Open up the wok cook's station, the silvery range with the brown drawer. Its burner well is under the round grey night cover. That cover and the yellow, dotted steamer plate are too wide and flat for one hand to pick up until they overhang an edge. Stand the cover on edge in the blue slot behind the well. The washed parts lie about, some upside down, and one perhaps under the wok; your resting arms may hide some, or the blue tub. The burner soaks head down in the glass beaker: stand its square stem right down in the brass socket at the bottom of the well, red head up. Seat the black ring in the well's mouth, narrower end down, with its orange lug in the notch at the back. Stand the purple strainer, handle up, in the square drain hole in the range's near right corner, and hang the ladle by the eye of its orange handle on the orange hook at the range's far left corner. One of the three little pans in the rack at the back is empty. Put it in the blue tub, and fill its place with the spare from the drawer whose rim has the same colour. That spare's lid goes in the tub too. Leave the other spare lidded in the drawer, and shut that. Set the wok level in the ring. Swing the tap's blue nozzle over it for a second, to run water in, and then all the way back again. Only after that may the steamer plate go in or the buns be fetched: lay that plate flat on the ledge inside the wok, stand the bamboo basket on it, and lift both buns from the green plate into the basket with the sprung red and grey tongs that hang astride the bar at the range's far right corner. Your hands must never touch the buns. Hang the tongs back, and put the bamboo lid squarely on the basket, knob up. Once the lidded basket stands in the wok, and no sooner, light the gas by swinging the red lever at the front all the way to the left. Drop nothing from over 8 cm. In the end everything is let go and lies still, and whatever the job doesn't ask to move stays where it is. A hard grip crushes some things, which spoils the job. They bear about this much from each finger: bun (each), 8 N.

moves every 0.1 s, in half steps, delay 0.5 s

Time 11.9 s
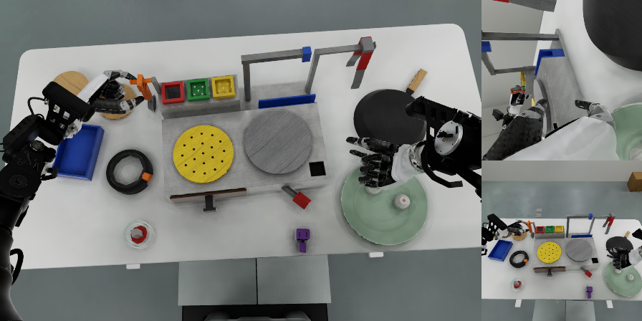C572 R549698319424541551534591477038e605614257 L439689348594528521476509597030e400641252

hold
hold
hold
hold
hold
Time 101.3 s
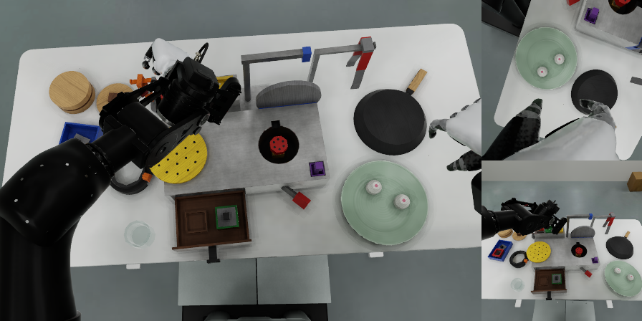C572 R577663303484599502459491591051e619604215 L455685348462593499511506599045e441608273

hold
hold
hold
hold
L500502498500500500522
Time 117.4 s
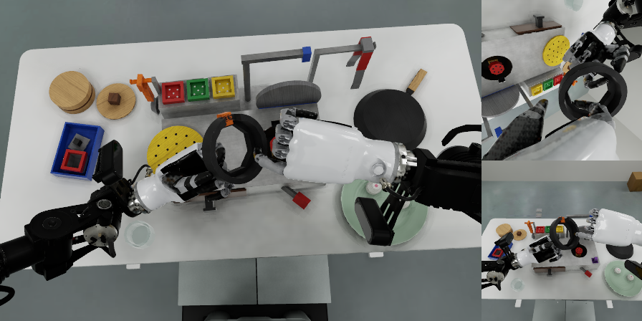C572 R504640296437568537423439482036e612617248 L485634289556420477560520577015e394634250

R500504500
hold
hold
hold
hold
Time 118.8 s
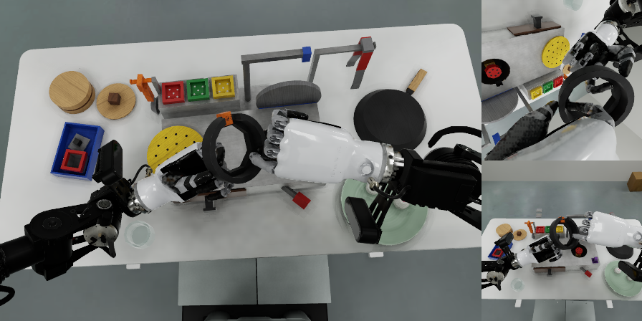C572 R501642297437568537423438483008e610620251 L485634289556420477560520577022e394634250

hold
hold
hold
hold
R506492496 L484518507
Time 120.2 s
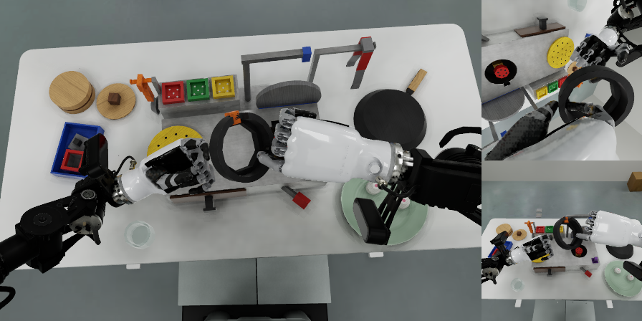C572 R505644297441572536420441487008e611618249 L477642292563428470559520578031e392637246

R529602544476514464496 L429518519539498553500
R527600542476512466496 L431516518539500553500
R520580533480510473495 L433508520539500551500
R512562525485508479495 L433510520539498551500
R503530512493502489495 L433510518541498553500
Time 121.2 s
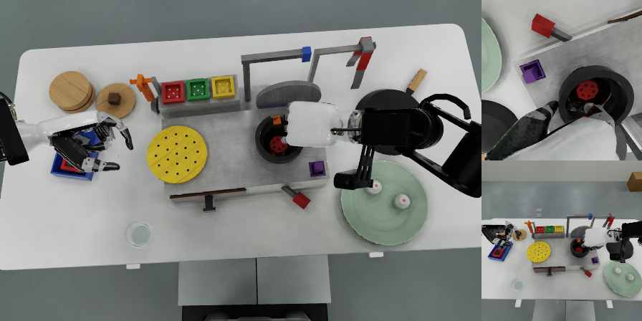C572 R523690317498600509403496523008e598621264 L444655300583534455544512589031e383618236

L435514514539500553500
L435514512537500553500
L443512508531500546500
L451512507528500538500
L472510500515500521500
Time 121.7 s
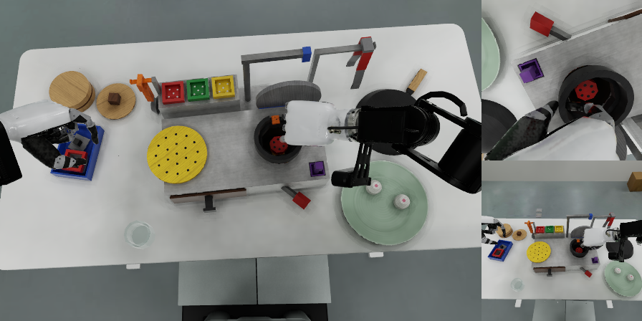C572 R522691317498600508403496523008e597620265 L427660304554580475542500591031e381610228

L488508493502500506500
L496504496
L496504498
L496504498
L496504498
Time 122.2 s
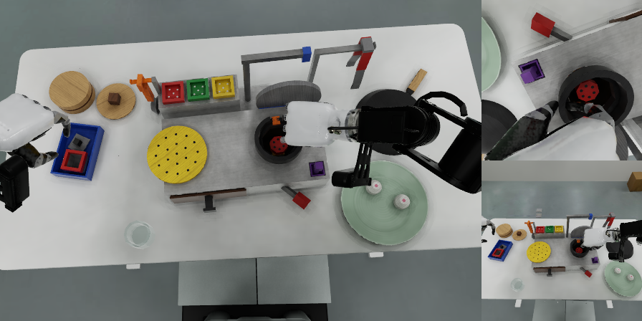C572 R522691317498600508403496522008e596620265 L414663308518598501544491589031e379606219

L498502498
hold
hold
R500510500
R500518500500502502495
R502520500
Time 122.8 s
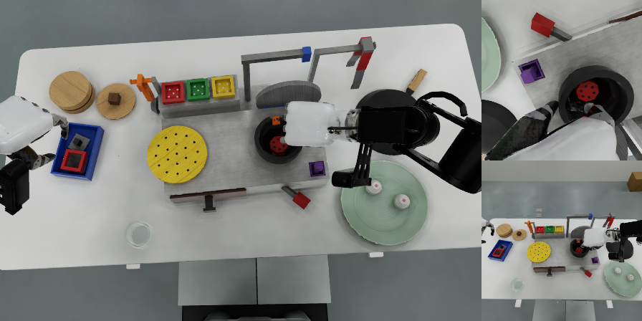C572 R522691317498600508403496522008e596620265 L413663308517599501544491589031e379605218

R502518500
R500516500
R500514500
R500508500
R500506500
R500506500
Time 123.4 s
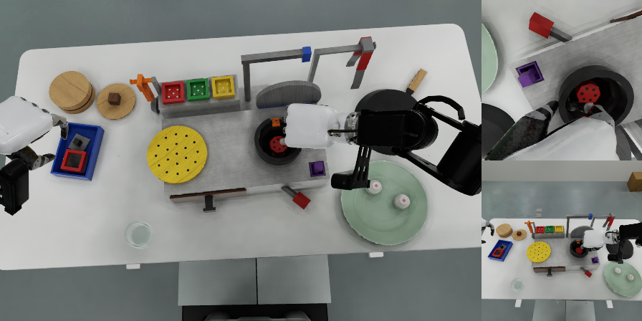C572 R522693317497600508403495523008e597621265 L413663308517599501544492589031e379605218

R500506500
R500504500
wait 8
R500502500500500500529
R500502500500500500529
R500502500500500500520
R500502500500500500506
hold
hold
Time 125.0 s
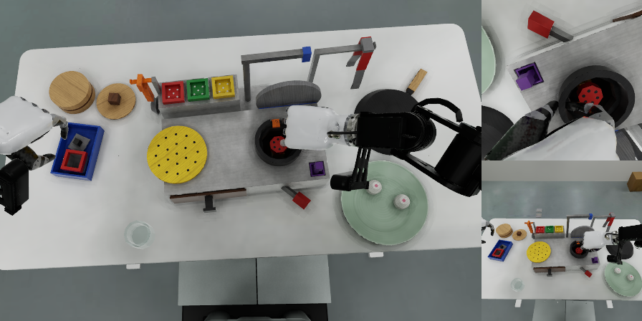C572 R522695317497600508403495523009e596622265 L413663308517599501544492589032e379605218

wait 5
R502476500
R502452500
R519448515506504496500
R540462529510508495500
R573480549517514491500
R594492560521518489500
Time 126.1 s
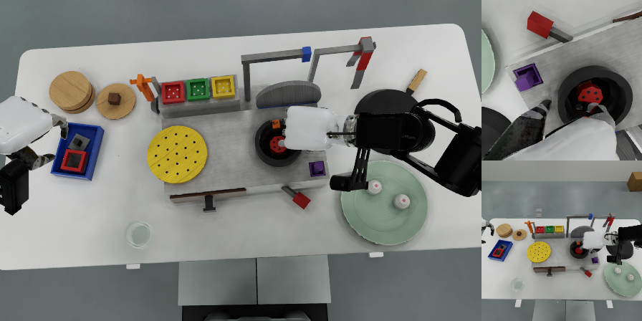C572 R522695317497600508403496523028e597622265 L413663308517599501544492589032e379605218

R606504565521522487507
R606512565519522487507
R604518563519520489506e509494491
R604522563521520489500e504496494
R600516567523520489500
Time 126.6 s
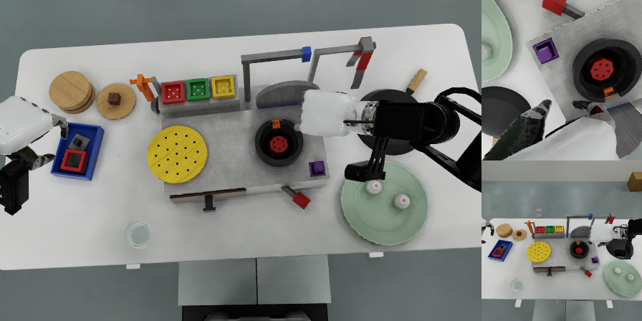C572 R532687324503599517404498529028e600617262 L413663308517599501544492589032e379605218

R598522565521520489500
R600536559517520487500
R596542558517518487500
R591546556517518489500e472532526
R587550554517518491500e462538532
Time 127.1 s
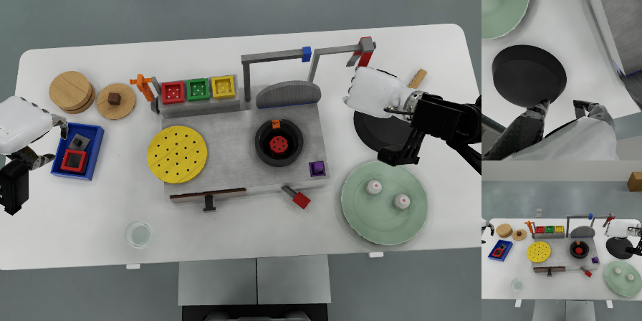C572 R559691340518593533411501546032e603617259 L413663308517599501544492589032e379605218

R561532550516512493500
R544530537511508493500
R521522515504504496500
R504512502
R496502500
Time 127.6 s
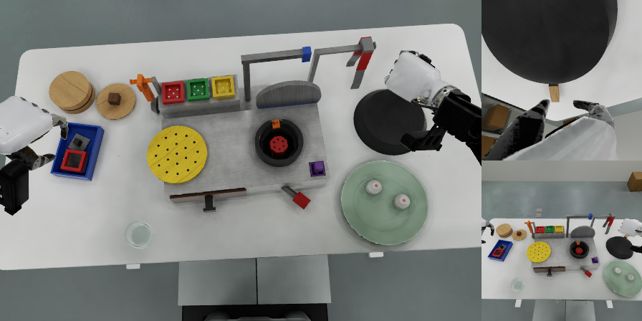C572 R585700356534583543421501561032e600624262 L413663308517599501544492589032e379605218

hold
hold
R496518502
R496536502
R494542498498500502500
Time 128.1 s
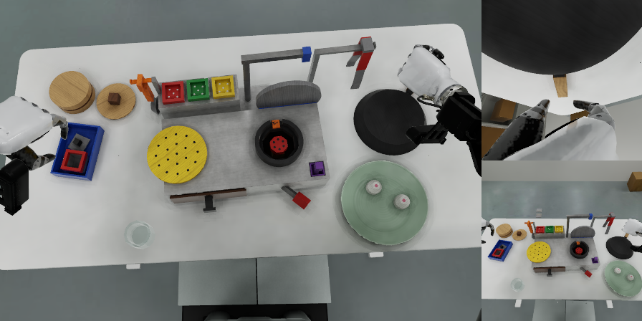C572 R593705362539579547424499565032e595631265 L413663308517599501544492589032e379605218

R494536498
R496526498
R496520498
R498510500498500500465e488502507
R498504500498500500465e491496507
R496494504500498500486
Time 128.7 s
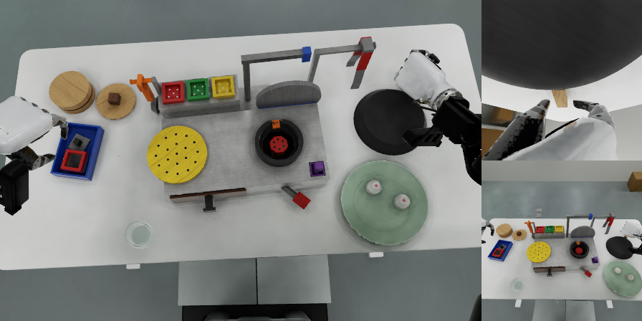C572 R593710362539579547424499565032e592635266 L413663308517599501544492589032e379605218

R498496502500500500486
R500498502500500500486
hold
hold
hold
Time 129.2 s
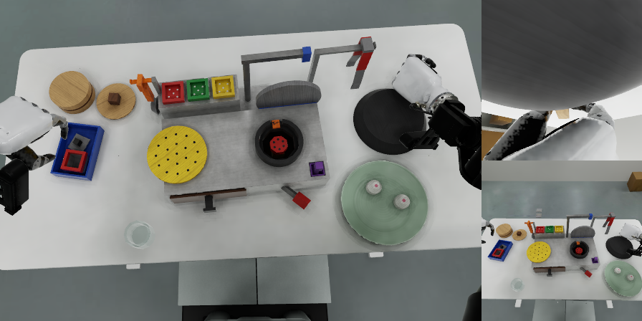C572 R592714362539580546424500565018e590638267 L413663308517599501544492589032e379605218

hold
R498474498 L520498497493496489500
R496448496 L541496493483492479500
R479414487504498506490 L569490492474488466500
R462398473507498512490 L585488492467484458500
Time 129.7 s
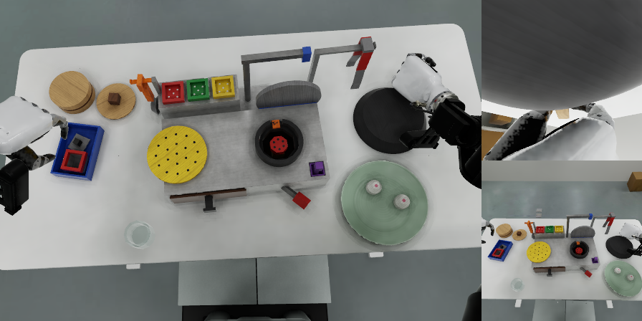C572 R592713362539580546424500565018e590636267 L413663308517599501544492589032e379606219

R446392460507496516490 L591488492465484454500
R445390456507498516490 L591490490465484454500
R439390456507496516490e533420456 L591492488463484453500
R435394456507496518490e527430456 L591494486461484453500
R431392457509496519490 L591496488463484453500
R427396453509496519490 L589498486463484453500
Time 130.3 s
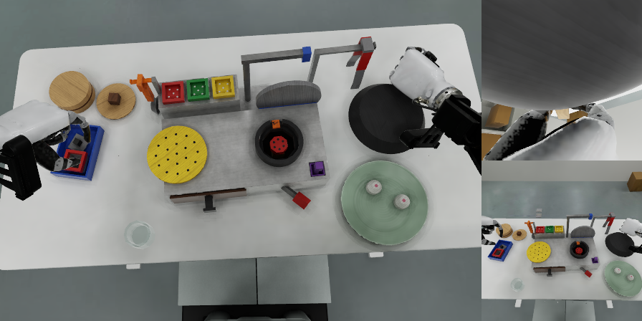C572 R585699357533582547423495563018e599622263 L427661305543589484533501594032e380608224

R427406449507496518490 L591498482461484453500
R425408447507494520490 L591498482461484453500
R423414445507494520490 L591498482461484453500
R423420445507494520490 L592500480459484453500
R435438454507496516490 L594500480459486453495
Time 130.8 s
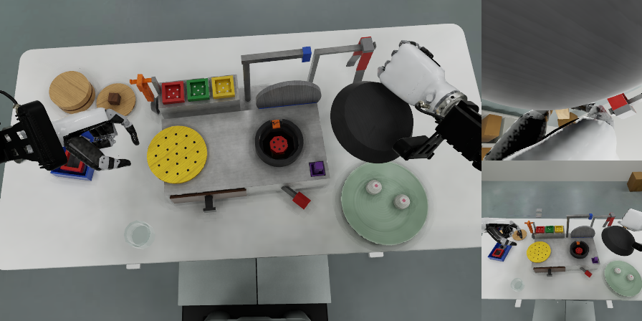C572 R567675345519584552422480560018e607606252 L450657302579554470522520595032e381612231

R448452465505496512490 L594500478461486453495
R473476482502498506490 L594496478461484451500
R492490495 L596496476459486451500
L596496476459486451500
L598494476461486451500
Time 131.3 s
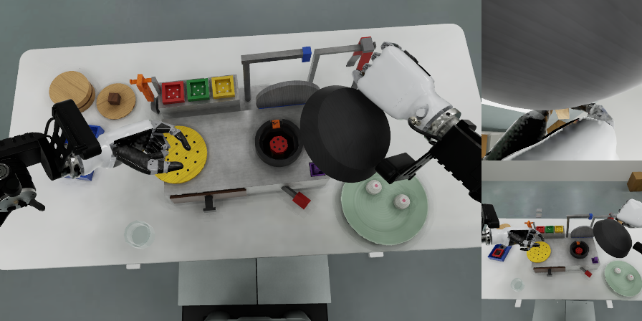C572 R548655331501583556425464555018e611600243 L473654300597505475521543588032e383620236

L598494474461486451500
L598494474459486451500
L582494477467490460500
L567494480474492466500
L537498488485496481500
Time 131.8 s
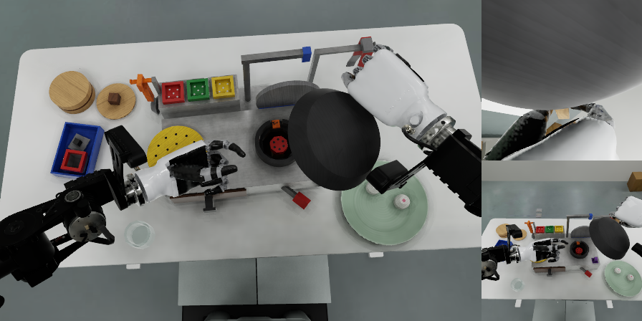C572 R543651328497582557426460554018e611599242 L495651297591459496530559575032e389634242

L514500493492500493500
hold
hold
hold
hold
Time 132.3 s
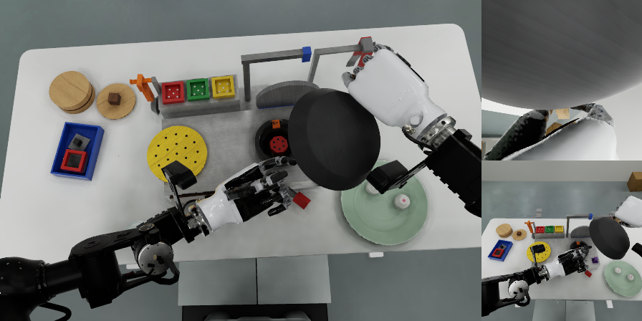C572 R543650328497582557426460554018e611599242 L513649293571433520543565562032e403654246

L508482499
L516464497498500498500
L522452495
L520456497498502496500
L514468497
L510480497
L506490498502500500470
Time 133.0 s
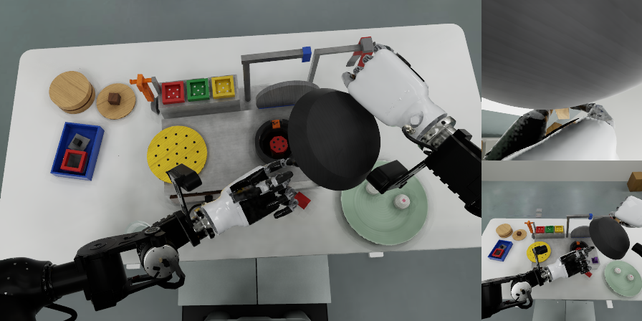C572 R543650328497582557426460554018e611599242 L515648293571433522544566561032e404655246

L502494498502500500470
L502496498500500500495
L502496498
hold
hold
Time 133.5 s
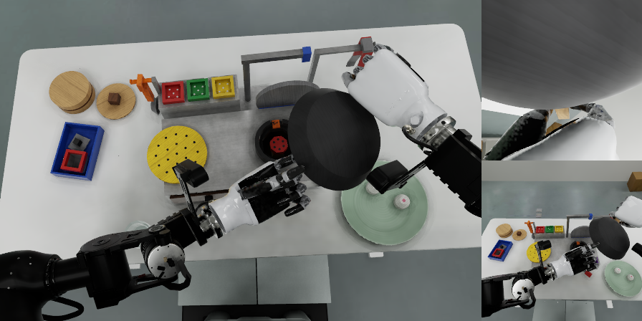C572 R543650328497582557426460554018e611599242 L518641293569432523545566560019e407655249

hold
hold
hold
hold
R500500500500500500524
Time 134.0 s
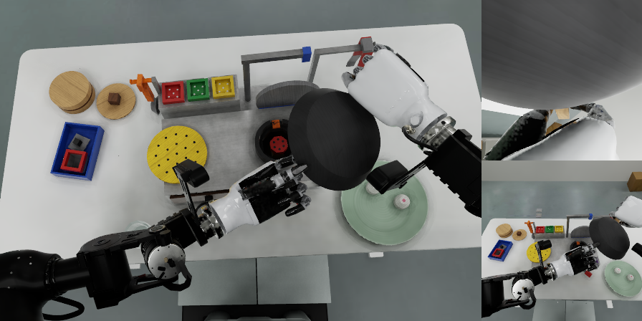C572 R543650328497582557426460554018e611599242 L518640293570432523545566560002e407654249

R500500500500500500524
R500500500500500500517
R500500500500500500505
L498502502
L498502502
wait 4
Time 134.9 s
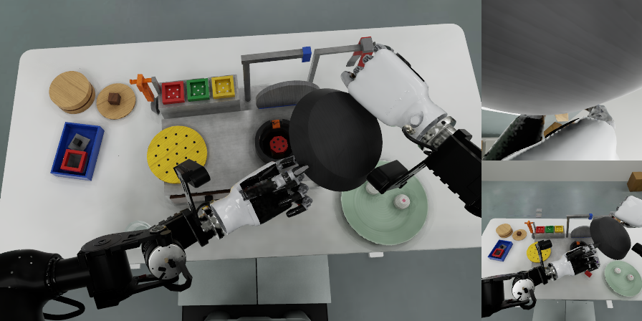C572 R543650328497582557426460554032e612599241 L519640292569432523545566560002e407654249

hold
R510478499 L496510502
R520456495 L492518501
R537452490496504502500 L490526503508502505500
R549462483490508505500 L488526505515504509500
R566502464475518512500 L485528513533506520500
R577536451463526516500 L483528517550508527500
R582556439457528517500 L480532523556510532500
R584556437457528519500 L481532521556510534500
R582556439457528519500 L480530523556510534500
R582556445459528517500 L480528523556510532500
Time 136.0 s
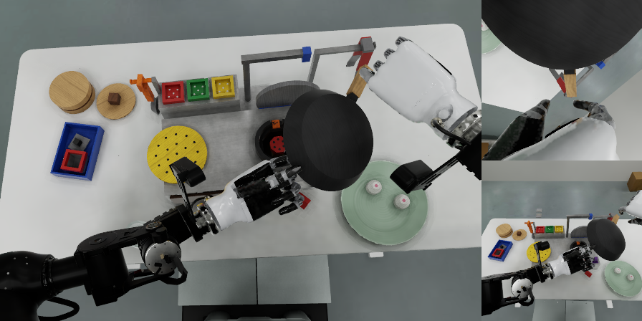C572 R550644324497586550429463559032e614599233 L516644293573433515544562565002e405653249

R565544456467520514500 L480526523556510530500
R550534467475516510500 L481526521556510530500
R527518484488510507500 L480526523556510532500
R511508493496504502500 L480526523556510532500
L480524523556510530500
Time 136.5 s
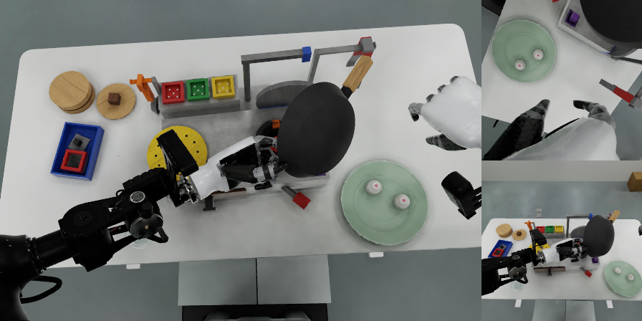C572 R569657309490598516450481584032e618602219 L512652297588458479537536586002e402644253

L483524521556510530500
L483524521556510530500
L483524521556510530500
L481524521556510532500
L481524521556512532500
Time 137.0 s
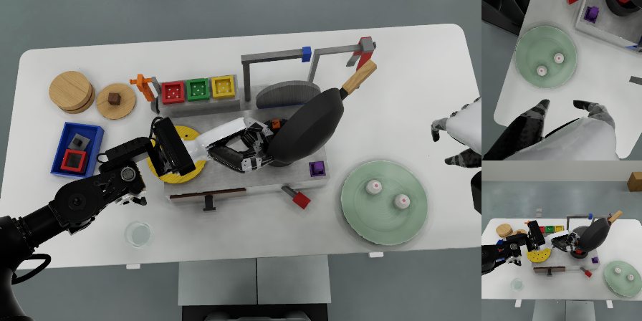C572 R577662304484599503459491591032e619603215 L507661302591500459541501591002e403636257

L483522521556512530500
L483524521556510530500
L483524519556510530500
L483524519556512530500
L485524519556512532500
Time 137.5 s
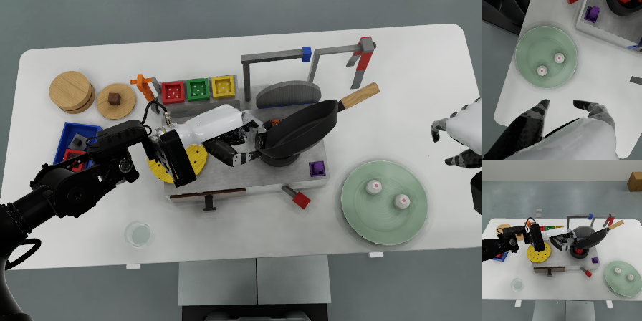C572 R577662303485599503459491591032e619603215 L502669306581545462554470579002e403630260

L485524517554510532500
L485520515550510527500
L485520513546510525500
L493510508525506514500
L502500502506502502500
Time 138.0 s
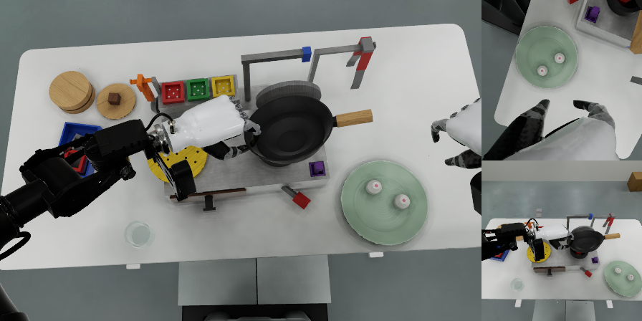C572 R577663303485599503459491591032e619603215 L497677311560579488572454552002e404624261

L502496502
hold
L502498498
L502498498
hold
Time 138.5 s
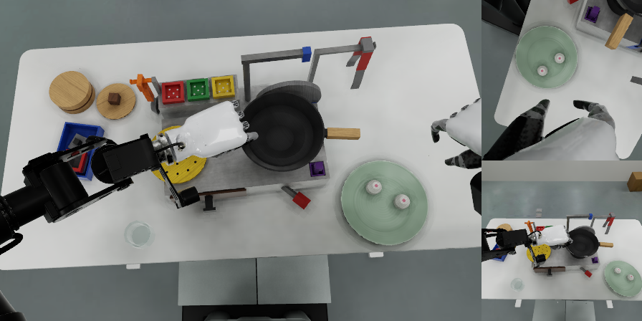C572 R577663303485599503459491591032e619603215 L494682315543589514584455530002e404620262

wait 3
L500512500
L498524502
L498528502
L498524500
L500520498
L500518498
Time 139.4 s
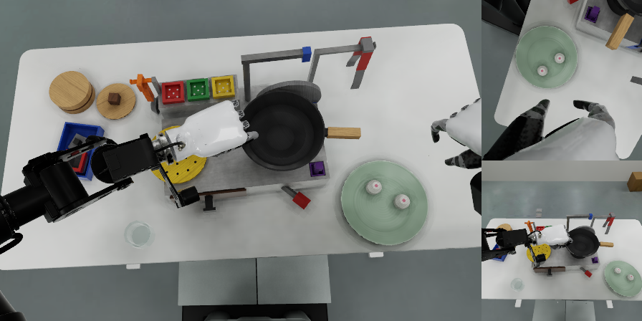C572 R577663303485599503459491591032e619603215 L494682315543589514584454530002e404621262

L500512498
L498506500
L498504500
hold
hold
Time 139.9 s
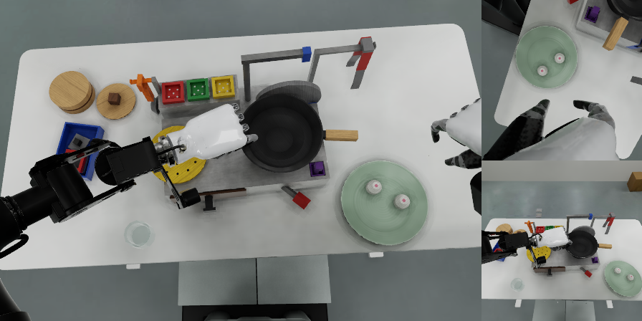C572 R577663303485599503459491591032e619603215 L494686315543589514584454530002e405623262

hold
hold
L500502500500500500529
L500500500500500500529
L500500502500500500519
L500500500500500500505
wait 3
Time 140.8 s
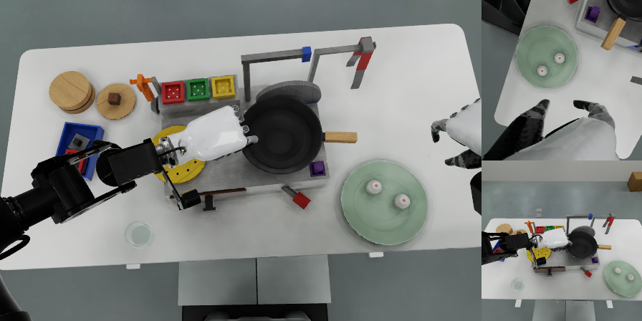C572 R577663303485599503459491591032e619603215 L494687315543589514584454530014e405624262

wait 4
R481500521500498500494 L500476500
R461500540502496498494 L500452500
R434502564502494496492 L489434509492488493500
R415502577502492496493 L477434515483476489500
R402502586504488494491 L463436520471464484500
R400504586502488494494 L455436521465456480500
R398504586502490494500 L450438523465452478500
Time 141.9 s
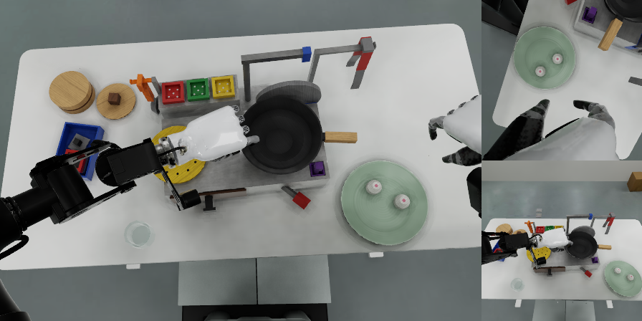C572 R575663306485599503459491591032e618602219 L494685314543589513584455530023e404623262

R398504588502490494500 L451440521465452478500
R398506588502488496493 L453446517463452478500
R398506586502490496493 L453452515461454477500
R396506585504490494494 L453462511461456477500
R394506585504490494500 L453468511461456477500
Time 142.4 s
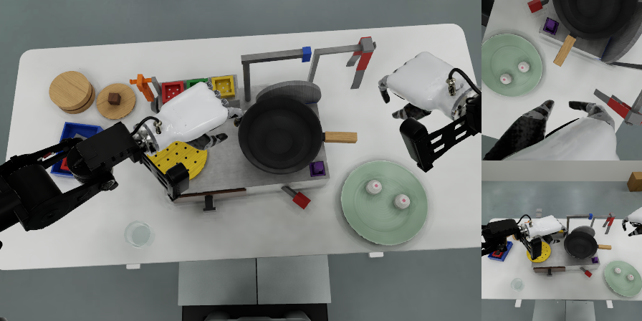C572 R556663326488599505454490588019e609598244 L487669318553585506565456562023e397616256

R396506583502490496500 L455478507459458477510
R397506579502490496500 L456484505460458475510
R412504564502492496500 L456494501460458473507
R425506547502492496500 L456500499458460473500
R458506525 L456510497458460473500
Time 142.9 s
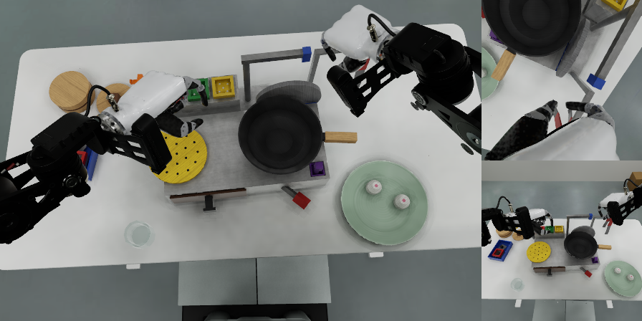C572 R534663348492599508448489585009e588600266 L476658321568574502523476594023e391612249

R478506505 L456514497458460473500
R494502500 L454524495456462473500e493488484
L454528495458462471500e493486486
L454528497460460469500
L456532495458462469500
